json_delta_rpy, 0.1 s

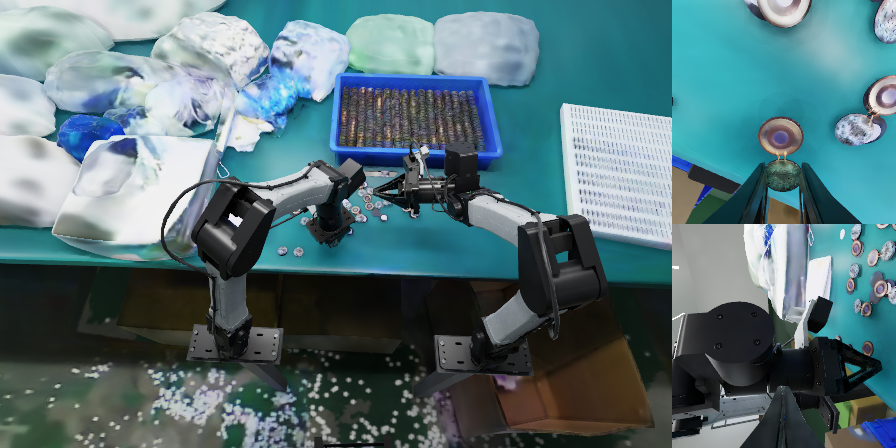R 311 -35 181, 8 98 -20, -1 -20 -98, 0. L 254 69 38, -7 -6 -100, 62 -78 0, 23. Camera -176 34 906, 48 3 -88, 5 -100 -1

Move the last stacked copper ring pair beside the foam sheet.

{"left": {"position": {"x": 2.0, "y": 0.1, "z": 3.7}, "rotation": {"roll": -2.2, "pitch": -1.2, "yaw": -6.7}, "grip": 0.12}}
